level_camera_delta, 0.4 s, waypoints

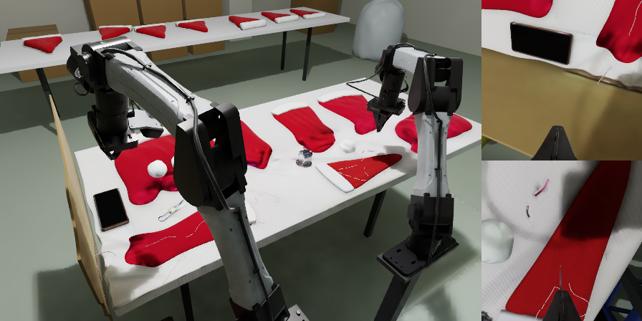R 470 528 948, -1 100 -1, 73 0 -68, 0. L -276 385 575, -28 93 24, 55 36 -76, 0. Camera 659, 0 57 82, 100 0 0

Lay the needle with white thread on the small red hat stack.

R494478506507498499499 L501481497504498504500
